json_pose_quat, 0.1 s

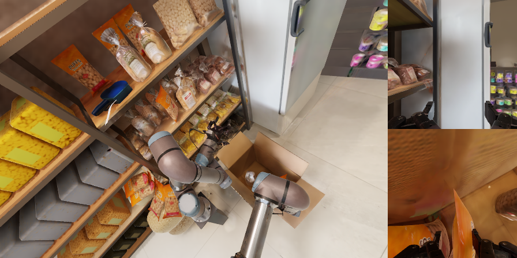R 413 50 223, -17 9 -98, 54 84 -2, 50. L 518 410 983, 97 26 0, 26 -97 0, 80. Camera 165 -101 1802, 18 60 -78, 67 -65 -35
{"right": {"position": [0.413, 0.050, 0.223], "rotation": [0.096, -0.282, -0.954, -0.016], "gripper": 0.050}, "left": {"position": [0.518, 0.410, 0.983], "rotation": [0.092, -0.700, -0.090, -0.702], "gripper": 0.080}}

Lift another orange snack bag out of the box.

{"right": {"position": [0.413, 0.049, 0.222], "rotation": [0.096, -0.282, -0.955, -0.017], "gripper": 0.019}}
